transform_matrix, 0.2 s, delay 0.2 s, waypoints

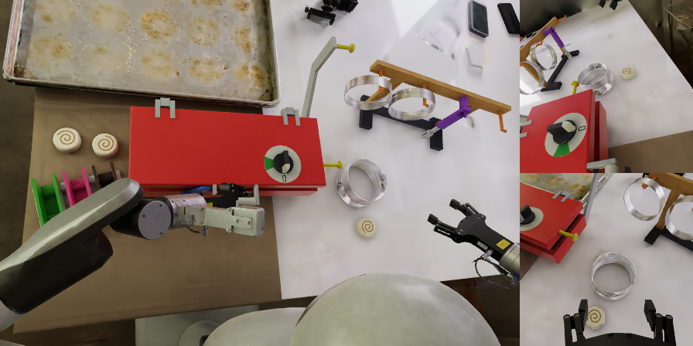R 250 -428 244, 74 31 -60, 39 -92 1, 69. L 309 2 164, 17 -83 -54, -94 3 -34, 30. Camera 153 203 864, 29 -31 -91, -11 -95 29
right matrix: 0.555 0.390 0.735 0.250 0.240 -0.921 0.307 -0.428 0.797 0.006 -0.604 0.244; gripper: 0.069
left matrix: -0.293 -0.941 0.170 0.309 -0.561 0.025 -0.827 0.002 0.774 -0.337 -0.535 0.164; gripper: 0.030

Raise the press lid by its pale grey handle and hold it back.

left matrix: -0.289 -0.943 0.165 0.307 -0.566 0.029 -0.824 -0.001 0.772 -0.332 -0.542 0.163
